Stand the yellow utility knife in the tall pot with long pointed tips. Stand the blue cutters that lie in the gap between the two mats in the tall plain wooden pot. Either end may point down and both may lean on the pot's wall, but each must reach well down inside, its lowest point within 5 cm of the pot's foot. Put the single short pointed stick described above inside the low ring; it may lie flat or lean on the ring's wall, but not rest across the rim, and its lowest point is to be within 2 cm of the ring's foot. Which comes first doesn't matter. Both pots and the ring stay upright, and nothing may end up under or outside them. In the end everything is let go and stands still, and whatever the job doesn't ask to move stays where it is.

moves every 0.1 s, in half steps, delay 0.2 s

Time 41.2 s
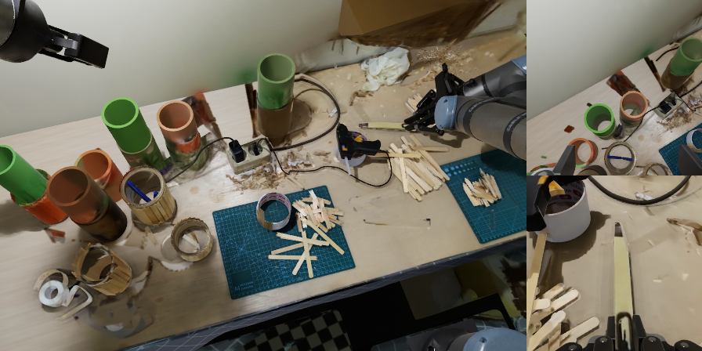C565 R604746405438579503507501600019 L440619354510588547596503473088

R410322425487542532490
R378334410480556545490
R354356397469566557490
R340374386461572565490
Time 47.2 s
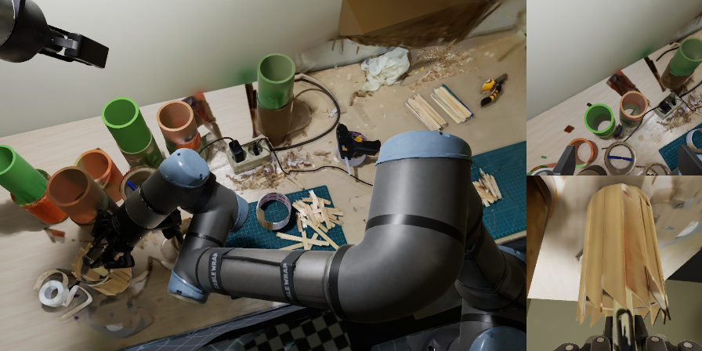C565 R417716303431562463547500412027 L440619354510588547596503473088

R500496500
R500496500
R500496500
R500496500
R500496500
R500494500
R500496500
hold
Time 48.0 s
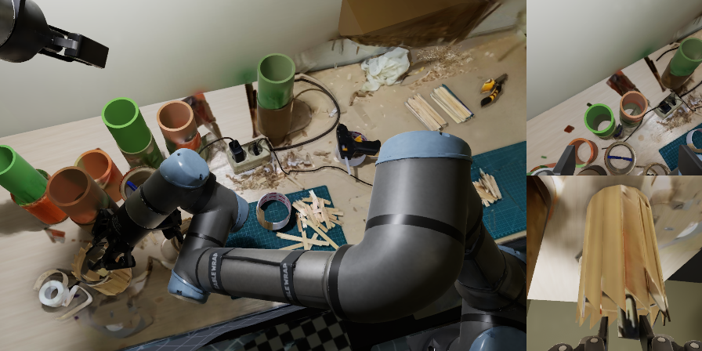C565 R417717303431562463547500412030 L440619354510588547596503473088

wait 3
R509478504
R516454510
R531416517500500500507
R544386524500500500507
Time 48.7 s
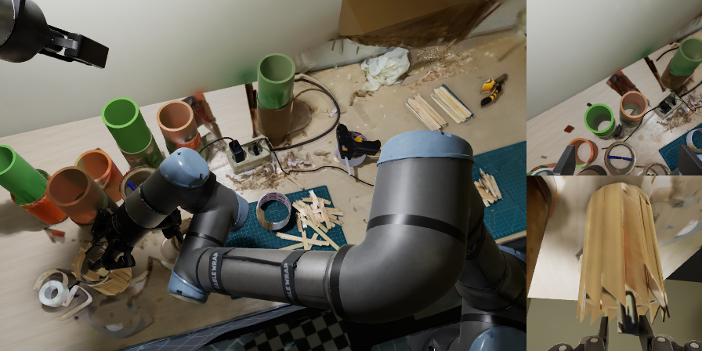C565 R417715303431562463547500412030 L440619354510588547596503473088

R553364528500500500534
R557350531498500500534
R555358530498500500540
R551368527498500500540
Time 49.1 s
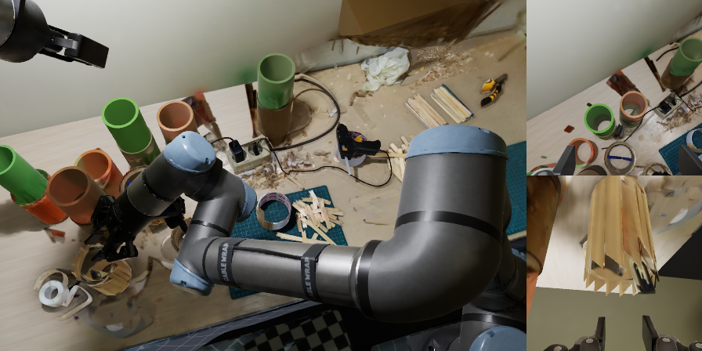C565 R422703306431562463547500412037 L440619354510588547596503473088

R542390523500500500536
R535410518500500500522
R524440513500500500513
R515462507500500500510
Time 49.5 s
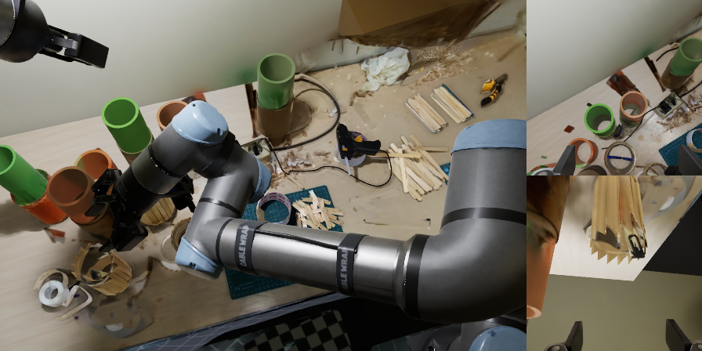C565 R428687309431562463547499412075 L440619354510588547596503473088

R507480506
R503490503
R502494502
hold
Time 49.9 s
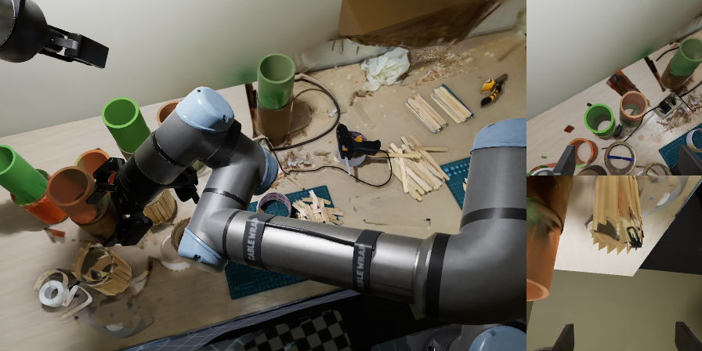C565 R430681310431562463547499412087 L440619354510588547596503473088

hold
hold
hold
hold
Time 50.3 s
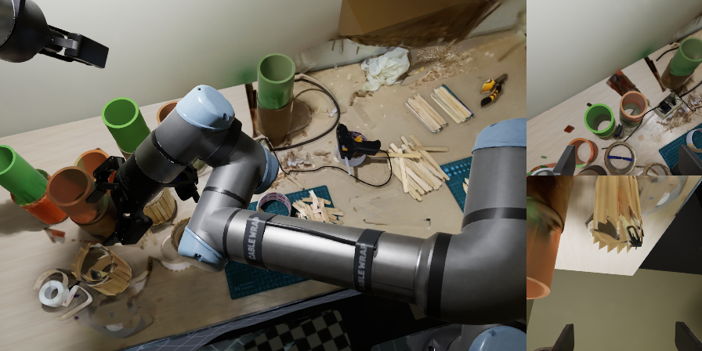C565 R430681310431562463547499412087 L440619354510588547596503473088

hold
hold
hold
hold
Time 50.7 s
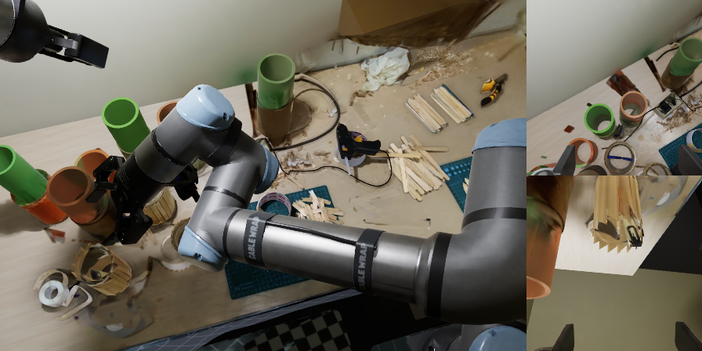C565 R430681310431562463547499412087 L440619354510588547596503473088

hold
hold
hold
hold
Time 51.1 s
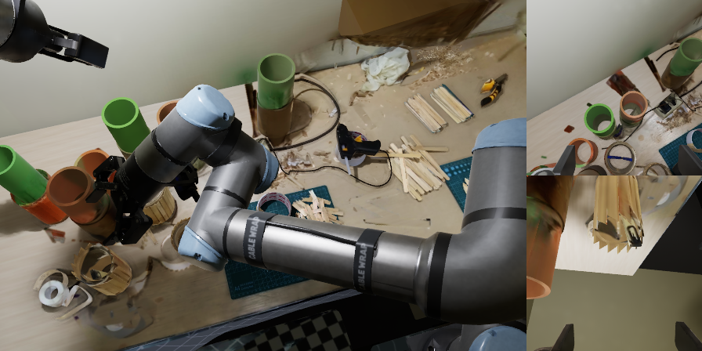C565 R430681310431562463547499412087 L440619354510588547596503473088

hold
hold
hold
hold
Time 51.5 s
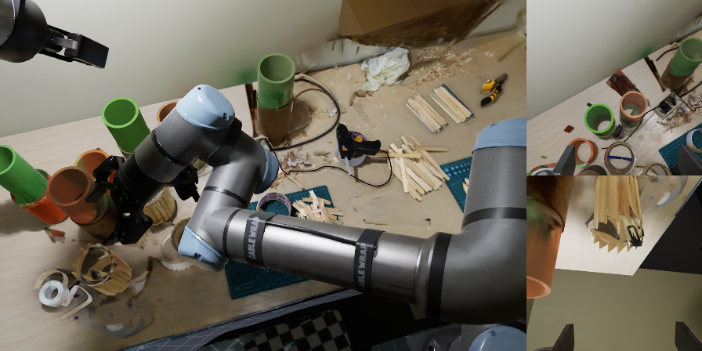C565 R430681310431562463547500412087 L440619354510588547596503473088

done
